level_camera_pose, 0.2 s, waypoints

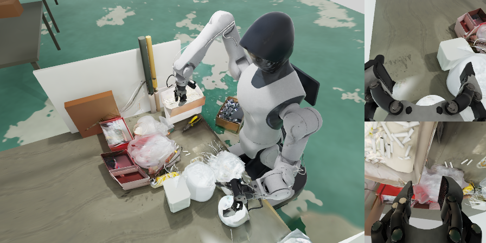R -34 940 1008, -12 99 -7, 67 2 -74, 46. L 137 891 357, -95 30 -12, -12 0 99, 121. Camera 1186, -1 74 67, 100 2 0
R492735502488599493567502426046 L534723339405530488488500599121

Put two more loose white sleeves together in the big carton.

R494743486488599493568503427047
